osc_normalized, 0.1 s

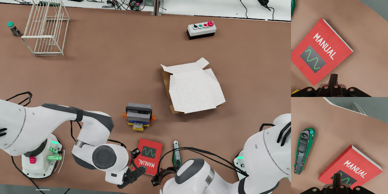R -86 -72 125, 36 14 -92, -50 86 -7, 0. L -46 71 127, 15 -16 -97, -58 78 -22, 0. Camera -200 1 1110, 43 3 -90, 8 -100 1

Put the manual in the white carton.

[0.058, -0.013, -0.019, -0.024, -0.012, 0.100, 0.99, 0.066, 0.002, -0.023, -0.037, 0.019, 0.102, 0.98]
